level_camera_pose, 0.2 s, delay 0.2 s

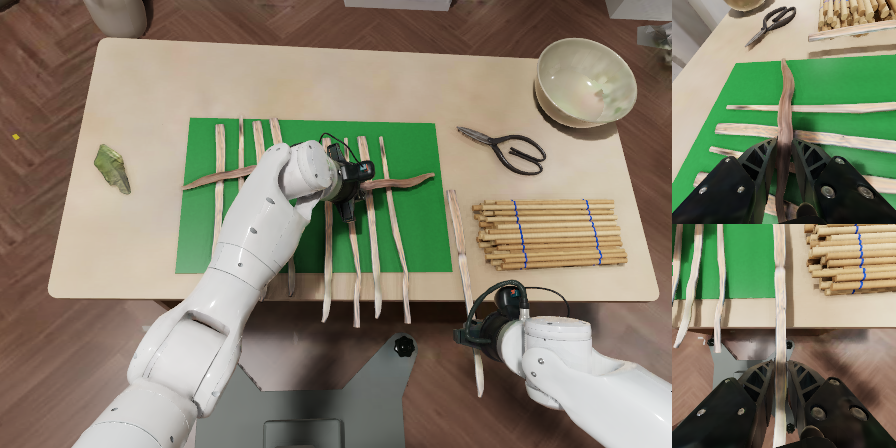R 320 833 131, -2 95 32, 100 1 2, 14. L 120 854 409, 53 79 30, 22 21 -95, 15. Camera 890, 8 93 36, 100 -8 0
R580708283498595532600501502014 L530713352553579530522521405015

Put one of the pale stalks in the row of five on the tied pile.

R592704293512595530593500463000 L530713352553579530522521405000
